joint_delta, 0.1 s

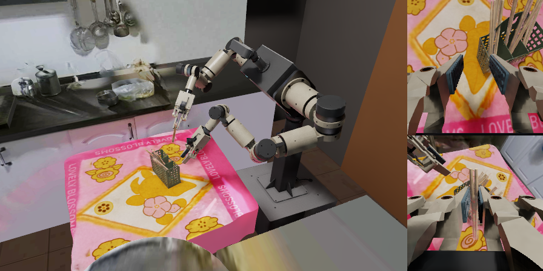R joints 6 98 63 -85 26 85 -27, 535 -28 293, 53 51 -68, 83 -49 27, 10. L joints -37 94 139 66 -35 -96 136, 542 122 199, 59 -10 -80, -11 -99 5, 35. Camera 851 1239 1125, -29 -77 -56, -94 35 0

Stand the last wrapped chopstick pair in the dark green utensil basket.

R509522571573468436589497 L500500500500500500500501
